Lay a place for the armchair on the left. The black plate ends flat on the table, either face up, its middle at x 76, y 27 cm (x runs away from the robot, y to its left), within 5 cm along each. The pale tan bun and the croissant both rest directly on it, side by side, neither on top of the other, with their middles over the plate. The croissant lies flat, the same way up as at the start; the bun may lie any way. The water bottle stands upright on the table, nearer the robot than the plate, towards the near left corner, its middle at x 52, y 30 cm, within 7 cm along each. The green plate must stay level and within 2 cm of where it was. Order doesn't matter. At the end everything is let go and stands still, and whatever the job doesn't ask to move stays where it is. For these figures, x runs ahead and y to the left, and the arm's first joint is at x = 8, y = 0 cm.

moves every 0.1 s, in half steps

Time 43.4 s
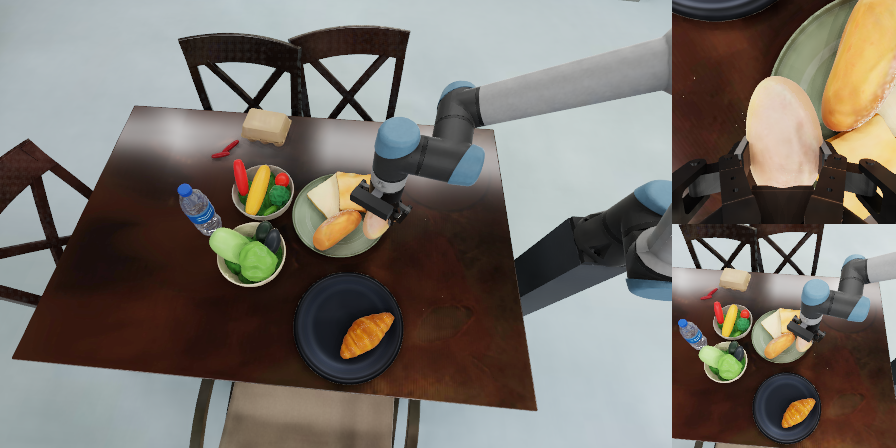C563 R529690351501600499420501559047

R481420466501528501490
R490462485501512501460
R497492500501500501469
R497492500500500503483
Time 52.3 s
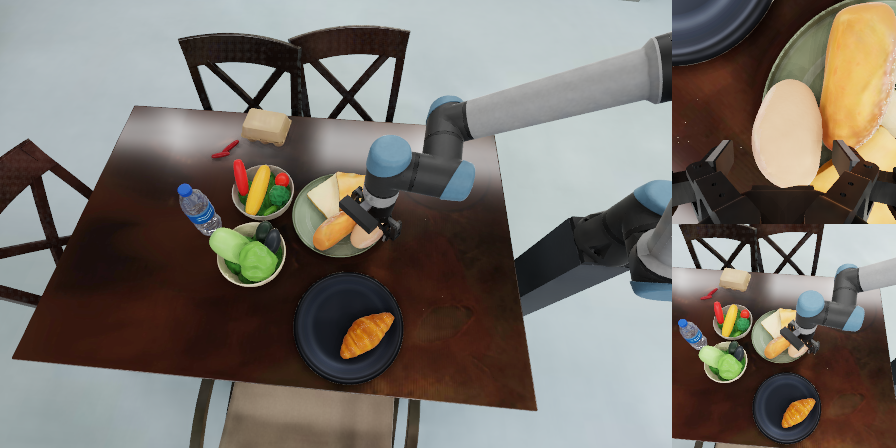C563 R524697346499600501430499571085

R503512500
R503514500
R501514501
R501514501
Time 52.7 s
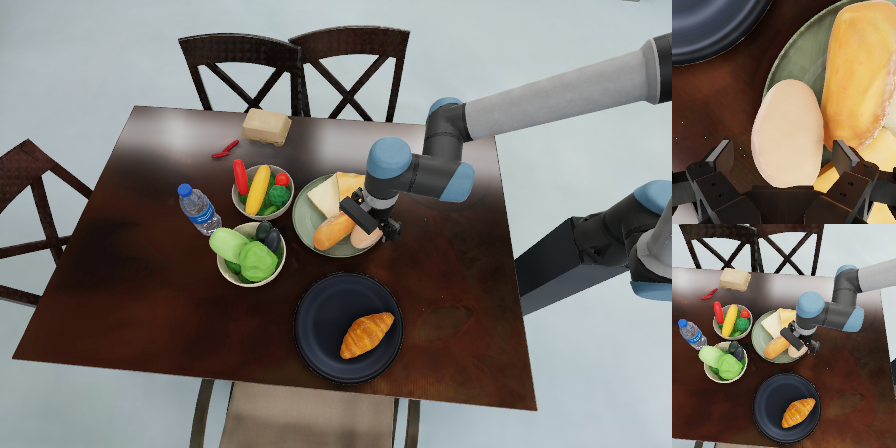C563 R524698346499600501430499571085

R503512500
R503510500
R504510499
R503510497
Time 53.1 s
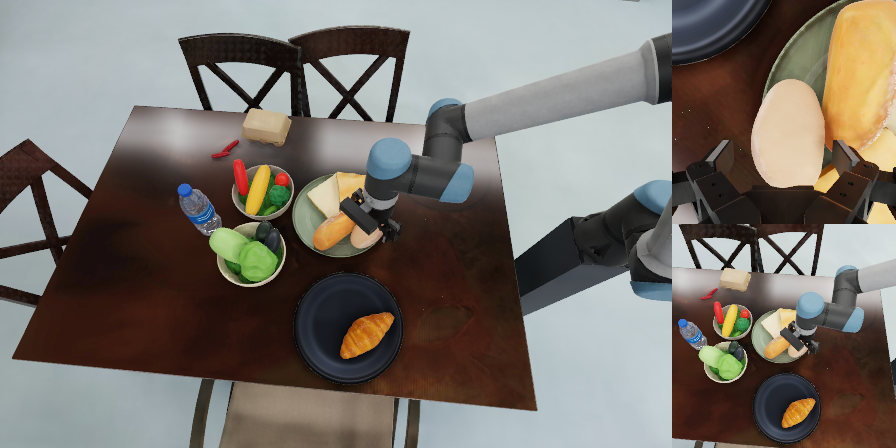C563 R525698346499600501430499571085

R504510496
R504510496
R504510496
R504508496
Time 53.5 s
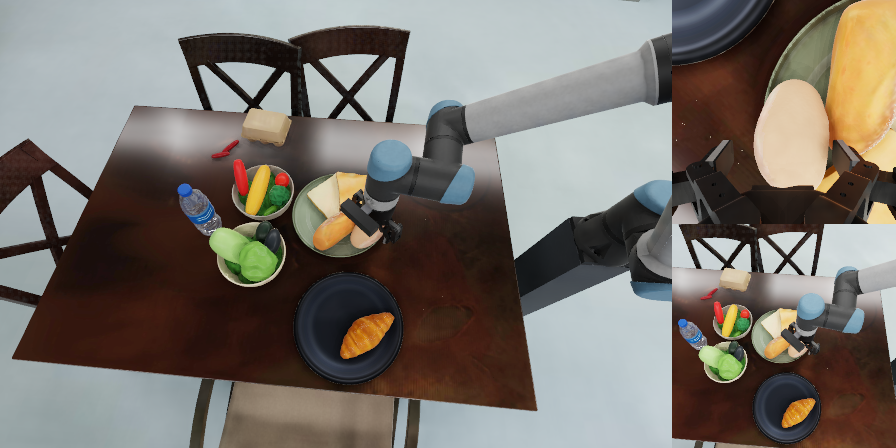C563 R525699346499600501430499571085

R504508496
R506508495
R504508496
R506506495
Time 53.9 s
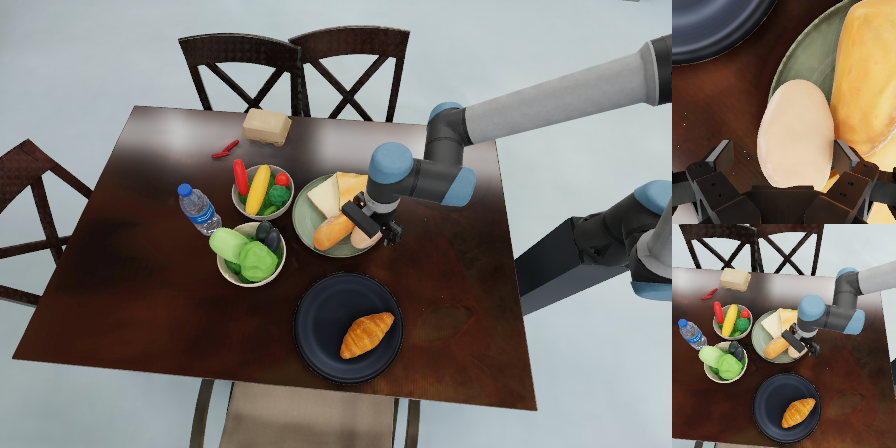C563 R526700345499600500430499571085

R504506496
R504506496
R503504497
R504506496
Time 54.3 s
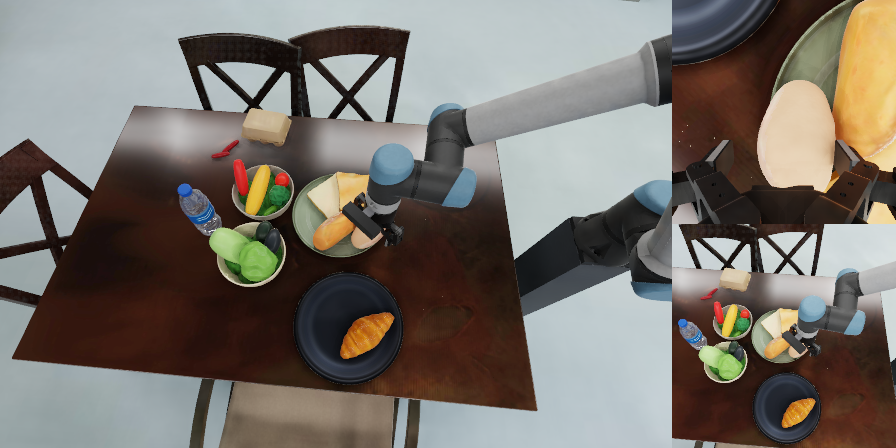C563 R526700345500600500430499571085

R504506496
R503508497
R503506497
R503508497
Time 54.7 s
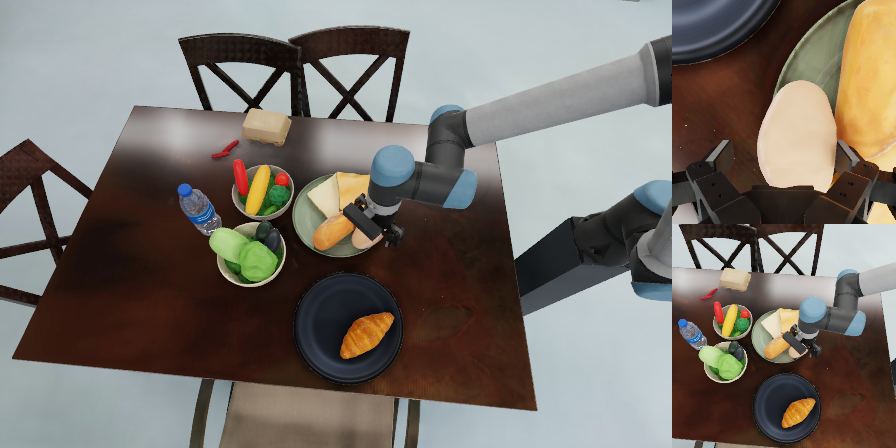C563 R527701344499600500430499571085

R503508497
R503508497
R503510497
R504512496
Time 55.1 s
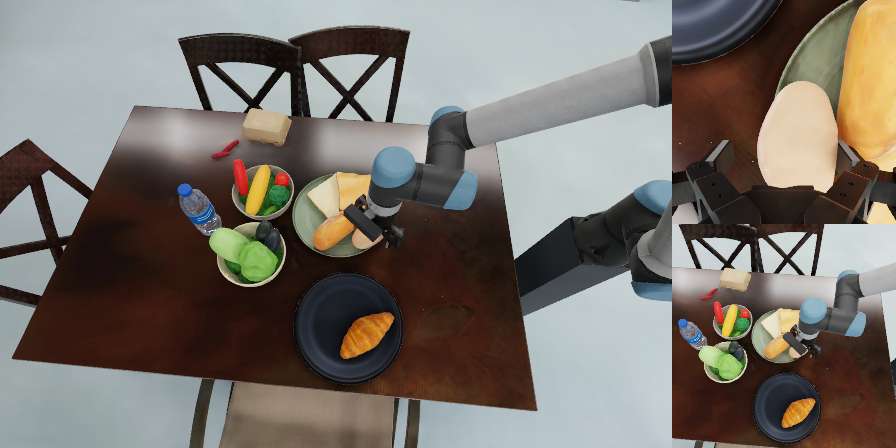C563 R527702344499600501430499571085

R503512497
R504512496
R503510497
R503510497
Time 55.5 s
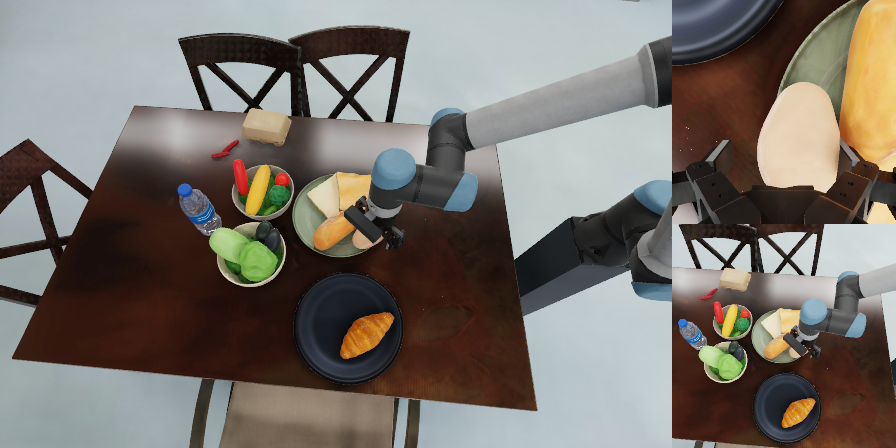C563 R527702344499600501430499571085

R503510500
R503512500
R503512500
R501514499
R501514499
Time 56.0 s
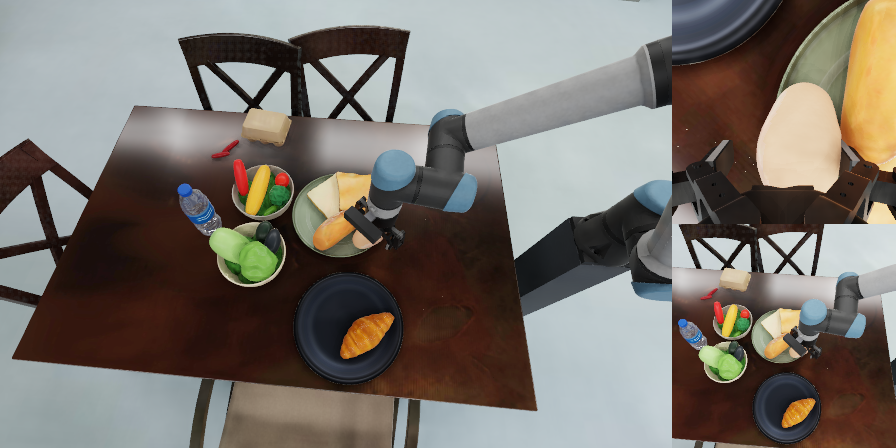C563 R527703343499600501430499571085

R503514500
R503512500
R503512500
R503512500
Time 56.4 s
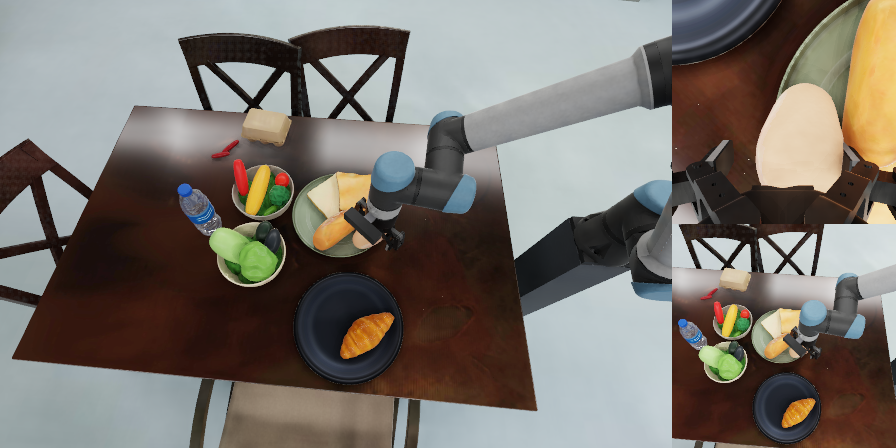C563 R527704343499600501430499571085

R503512500
R503514500
R503514500
R503512500
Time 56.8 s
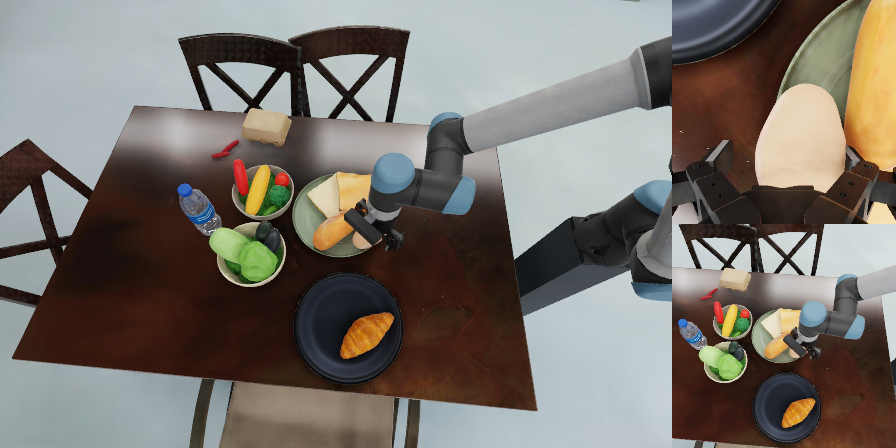C563 R527705343499600501430499571085

R503508500
R503508500
R503506500
R500504500
